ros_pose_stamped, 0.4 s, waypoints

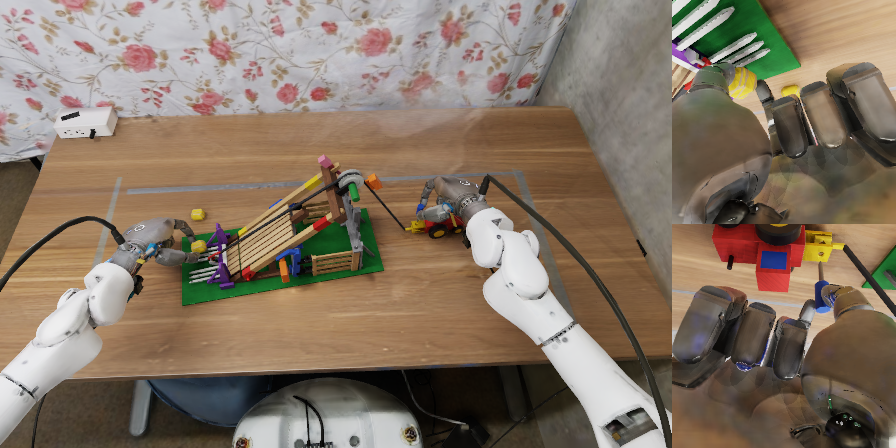R 609 -230 93, 22 32 -92, -90 44 -6, 9, tips -39 -156 235, -39 -173 237, -19 -148 138, 2 -149 134, 22 -157 126. L 565 275 44, 13 -31 -94, 92 38 1, 24, tips -71 152 225, -71 186 226, -35 155 127, -17 158 124, 2 165 116. Camera 33 -8 896, 56 -3 -83, -6 -100 0
right_pose: {position: {x: 0.6089, y: -0.2298, z: 0.0925}, orientation: {x: -0.526, y: 0.828, z: 0.078, w: 0.181}}
right_gripper: {position: 0.0094}
right_thumb: {thumb_x: -0.0390, thumb_y: -0.1558, thumb_z: 0.2352}
right_index: {index_x: -0.0387, index_y: -0.1735, index_z: 0.2368}
right_middle: {middle_x: -0.0186, middle_y: -0.1475, middle_z: 0.1383}
right_ring: {ring_x: 0.0023, ring_y: -0.1492, ring_z: 0.1338}
right_little: {little_x: 0.0223, little_y: -0.1565, little_z: 0.1261}
left_pose: {position: {x: 0.5646, y: 0.2746, z: 0.0444}, orientation: {x: 0.547, y: 0.820, z: -0.091, w: 0.143}}
left_gripper: {position: 0.0237}
left_thumb: {thumb_x: -0.0706, thumb_y: 0.1524, thumb_z: 0.2249}
left_index: {index_x: -0.0711, index_y: 0.1864, index_z: 0.2260}
left_middle: {middle_x: -0.0351, middle_y: 0.1550, middle_z: 0.1273}
left_ring: {ring_x: -0.0167, ring_y: 0.1582, ring_z: 0.1237}
left_little: {little_x: 0.0016, little_y: 0.1647, little_z: 0.1163}

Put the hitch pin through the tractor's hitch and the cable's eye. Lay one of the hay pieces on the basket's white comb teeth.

right_pose: {position: {x: 0.6071, y: -0.2295, z: 0.0856}, orientation: {x: -0.519, y: 0.832, z: 0.076, w: 0.181}}
right_gripper: {position: 0.0000}
right_index: {index_x: -0.0387, index_y: -0.1734, index_z: 0.2368}
right_middle: {middle_x: -0.0186, middle_y: -0.1474, middle_z: 0.1383}
right_ring: {ring_x: 0.0022, ring_y: -0.1493, ring_z: 0.1336}
right_little: {little_x: 0.0223, little_y: -0.1567, little_z: 0.1259}
left_pose: {position: {x: 0.5647, y: 0.2749, z: 0.0446}, orientation: {x: 0.547, y: 0.820, z: -0.091, w: 0.143}}
left_gripper: {position: 0.0000}
